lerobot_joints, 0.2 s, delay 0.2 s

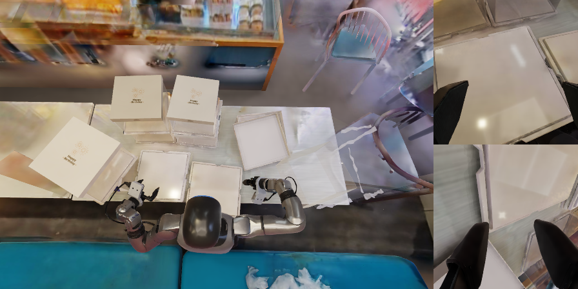R joints -8 -107 18 -14 -46 -51 -4, 193 -187 126, 15 53 -83, 7 84 54, 40. L joints 17 39 71 -48 -19 73 -79, 164 271 201, 75 -34 -57, -39 -92 4, 82. Camera 16 -30 1150, 35 0 -94, 2 -100 1
{"right_j1.pos": -8.2, "right_j2.pos": -106.7, "right_j3.pos": 18.2, "right_j4.pos": -13.5, "right_j5.pos": -46.3, "right_j6.pos": -51.4, "right_j7.pos": -4.1, "right_grip.pos": 49, "left_j1.pos": 17.4, "left_j2.pos": 38.6, "left_j3.pos": 71.2, "left_j4.pos": -47.9, "left_j5.pos": -18.6, "left_j6.pos": 73.0, "left_j7.pos": -78.9, "left_grip.pos": 100}

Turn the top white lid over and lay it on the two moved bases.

{"right_j1.pos": -14.4, "right_j2.pos": -98.4, "right_j3.pos": 20.7, "right_j4.pos": -13.1, "right_j5.pos": -42.0, "right_j6.pos": -34.1, "right_j7.pos": 15.5, "right_grip.pos": 49, "left_j1.pos": 17.4, "left_j2.pos": 38.6, "left_j3.pos": 71.2, "left_j4.pos": -47.9, "left_j5.pos": -18.6, "left_j6.pos": 73.0, "left_j7.pos": -78.9, "left_grip.pos": 100}
